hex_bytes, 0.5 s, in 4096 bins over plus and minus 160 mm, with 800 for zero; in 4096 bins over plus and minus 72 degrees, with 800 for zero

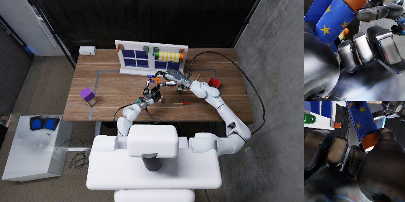R 22 982 661, -82 57 11, 36 64 -68, 39, tips -25 -137 245, -24 -188 246, -5 -142 145, 20 -138 143, 37 -147 131. L -1 1038 696, 14 -58 80, 96 29 4, 40, tips -45 142 232, -45 193 230, -20 155 132, 0 156 130, 15 166 116. Camera 1308, -1 89 46, 100 2 0

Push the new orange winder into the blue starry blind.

8398067FA80280380269C7DC85280D7E27A280C8008008008008008008008008007FB7FE801800800800D67800800800800800800800800800800800800800800800
